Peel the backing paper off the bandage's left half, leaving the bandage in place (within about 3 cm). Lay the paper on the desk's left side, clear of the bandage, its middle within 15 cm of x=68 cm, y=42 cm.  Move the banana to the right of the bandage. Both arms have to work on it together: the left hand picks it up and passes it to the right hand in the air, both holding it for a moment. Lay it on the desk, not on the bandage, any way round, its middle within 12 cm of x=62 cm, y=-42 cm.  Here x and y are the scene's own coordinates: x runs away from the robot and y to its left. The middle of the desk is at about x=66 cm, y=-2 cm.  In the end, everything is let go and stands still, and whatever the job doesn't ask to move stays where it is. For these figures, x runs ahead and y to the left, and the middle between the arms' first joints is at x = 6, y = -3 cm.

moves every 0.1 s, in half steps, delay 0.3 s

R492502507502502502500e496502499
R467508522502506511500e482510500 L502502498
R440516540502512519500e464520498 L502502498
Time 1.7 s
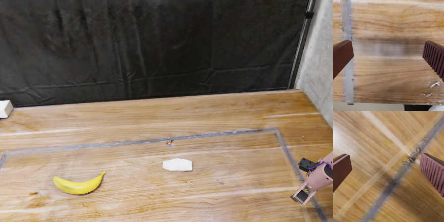C540 R594671365496595531568480570081e628643319 L374674337496597525599501511081e357646289

R417522556505518524500e446526497
R396526568507520526500e432530494
R382532573507520526500e422528494
R372534573507520526500e414526490
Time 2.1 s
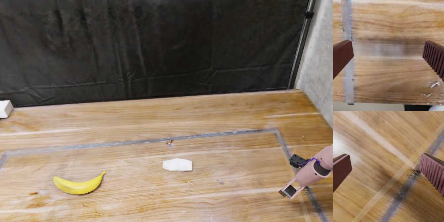C540 R583674373488593535576486563081e622646319 L374674337496597525599501511081e357646289

R365534567510518522500e409522487
R359534558510514519500e406518482
R359528546511510515500e406510482
R364518535514506511500e414504482
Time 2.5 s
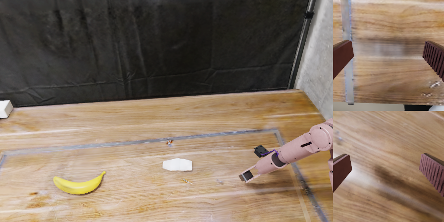C540 R557682390478587543587497550081e605651317 L374674337496597525599501511081e357646289

R377508523515502507500e424500482
R392500516513500507500e438496485
R412494508511498504500e452496488
R449494501507498504500e473496492
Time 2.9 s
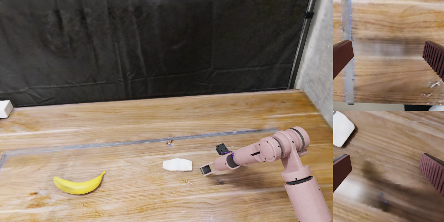C540 R529686398473580553589500545081e589653313 L374674337496597525599501511081e357646289

R480496500e491498496
R494498499
R496498499
R496496501
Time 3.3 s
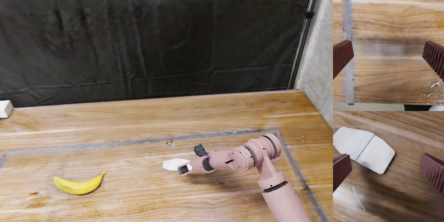C540 R517686400471577557589500546081e581653311 L374674337496597525599501511081e357646289

R498496502
hold
L505502503e502500500
L523504515501506496500e505500505
L545506530502514492500e512498511
L566508545502520488500e519498516
L586508557503524486500e524496523
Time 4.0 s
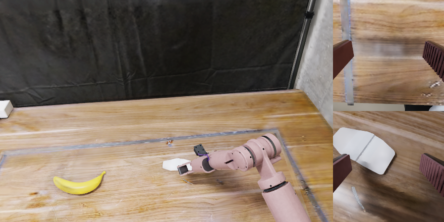C540 R517686400471577557589500546081e581653311 L376674338497597525600500510081e357646290

L603506565505528485500e529494527
L618504568508532483500e533494527
L634502573510534480500e538490533
L642498575512534480500e540488533
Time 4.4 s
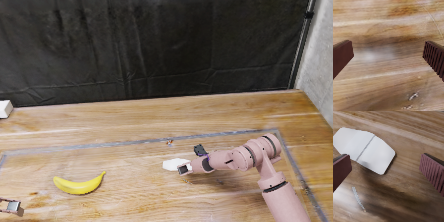C540 R517686400471577557589500546081e581653311 L394676351512596527599490491081e362645294

L650494573514534481500e544484536
L653490569516534483500e545480536
L655486568520534484500e550478535
L654482565522534484500e550476533
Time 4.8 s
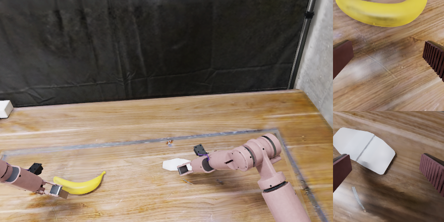C540 R517686400471577557589500546081e581653311 L425676367534589530591478464081e371643301

L647480560524532485500e551474531
L640476554525528487500e549472529
L627474549527524489500e548470526
L613474544526524491500e544470524
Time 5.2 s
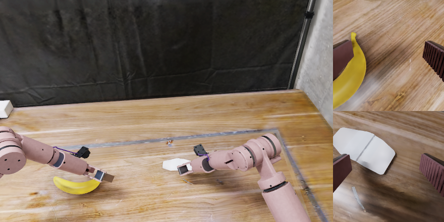C540 R517686400471577557589500546081e581653311 L458673382552579533575476438081e381637308

L604472540526520493500e543470521
L588476537526516495500e539472517
L577476531523514497500e536474514
L562478525521512498500e530476511
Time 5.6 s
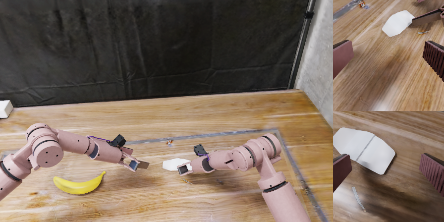C540 R517686400471577557589500546081e581653311 L484667392563568537561485422081e391632313

L547480520517510497500e523482507
L532486515513506499500e515488505
L517494508506502499500e508494502
L508498502e504498501
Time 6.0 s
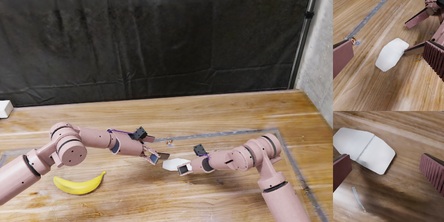C540 R517686400471577557589500546081e581653311 L497663398569560542553497416081e397627316

hold
hold
hold
hold
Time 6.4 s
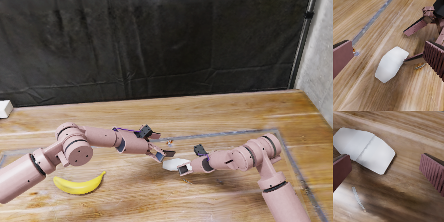C540 R517686400471577557589500546081e581653311 L500662399569558542553499415081e399626316

R494504507500500500460 L502510500502500500483
R492506517500500500460 L506520501500500500483
R495510513500500500460 L506526501500500500488
R497512505500500500460 L506524501
R498514502500500498463 L506526499
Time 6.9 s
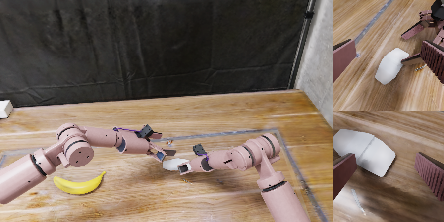C540 R516686401471577557589500546053e580653311 L501663400569558543553500415065e399626316

R500516500498500498477 L508524502
R502510502498484500494 L506524501
R499504504500470500500 L506524499
R503504507500468500500 L506526501
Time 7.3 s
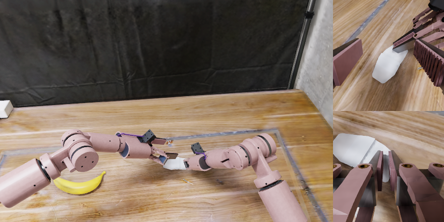C540 R515687403471576559589499545000e581652312 L502668400569558543553500415064e401627315

R503504505498468500500 L506524501
R505504505498482500500 L504514501
R505504505500484500500 L504514499
R502504502500476500500 L504516501
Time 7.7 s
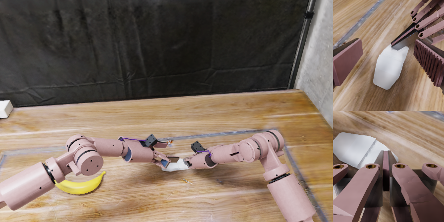C540 R513687404456575549575500566000e587651316 L503674401569558543553501415064e403628314

R503504505498480498500 L504514501
R503504505498482498500 L504514501
R501502504500480500500 L504514501
R502504502500482500500 L504512501
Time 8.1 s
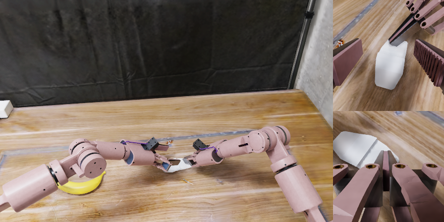C540 R513687405450575542564500576000e591648320 L504677401569558543553501415064e405628314

R503504503500488500500 L504510499
R504502501 L502510498
R502504498 L502510500
L502510500
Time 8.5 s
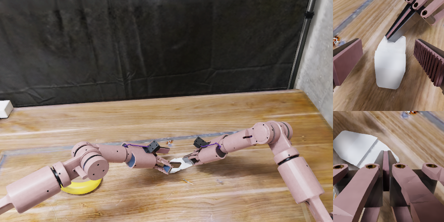C540 R513687405444575536554500584000e592645323 L505680400569558543553500415064e406628314

R502504500 L502508500
L502506500
R502502498 L502506500
R502502498
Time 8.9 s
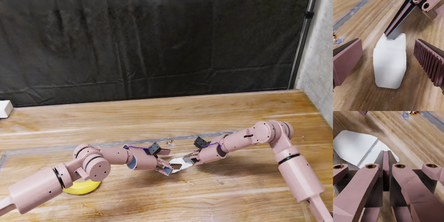C540 R513687405444575536554500584000e593645324 L505682400569558543552501415064e407628313

R502504498 L500504500
R502504498 L500504500
R502504498 L500504500
L500506500
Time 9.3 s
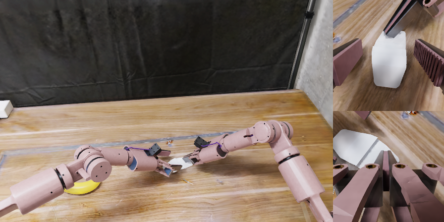C540 R513687405444575536554500584000e593645324 L505683401569558543552501415064e408628313

L500506500
R502504500
R502504500 L500504500
L500504500
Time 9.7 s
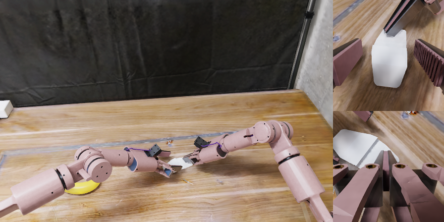C540 R513687405444575536554500584000e593645324 L505684401569558543552501415064e408628313

L500504500
R502504498 L500504500
R502504498 L500506500
R502504498 L500506500
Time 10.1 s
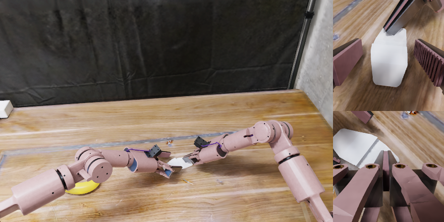C540 R513687405444575536554500584000e593645324 L505685401569558543552501415064e408628313

hold
hold
hold
hold
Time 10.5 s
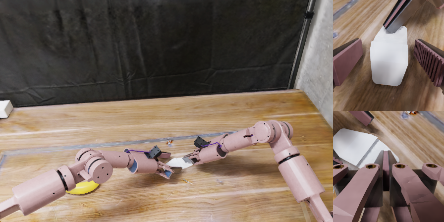C540 R513687405444575536554500584000e593645324 L505686401569558543552501415064e408629313

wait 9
L500502500500498500500
L500504500500496500500
L500504498500494500500
L501504496500492500500
L501506496
L500506500
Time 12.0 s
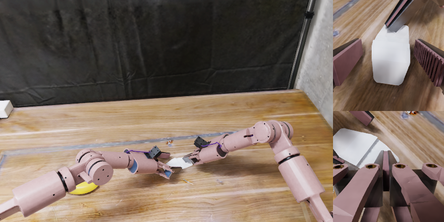C540 R513687405444575536554500584000e593645324 L505686401568558545555500417064e408630312

L500506500
L500506500
hold
L500504500
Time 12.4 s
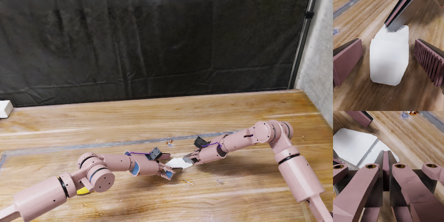C540 R513687405444575536554500584000e593645324 L505687401567558546557500418064e408632311

hold
hold
hold
hold
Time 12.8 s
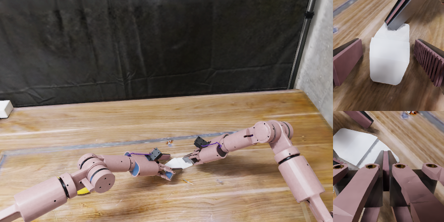C540 R513687405444575536554500584000e593645324 L505687401567558546557501418064e409632311

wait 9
L500500500500500500495
L500500500500500500495
L500500500500500500495
L500500500500500500495
L500500500500500500495
L500500500500500500495
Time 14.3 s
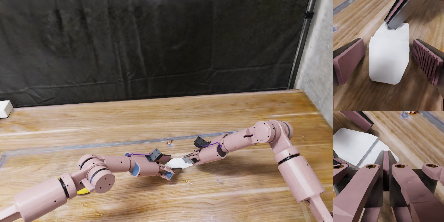C540 R513687405444575536554500584000e593645324 L505688401567558546557500417060e409632311

L500500500500500500495
L500498500500500500495
L500500500500500500495
L500500500500500500495
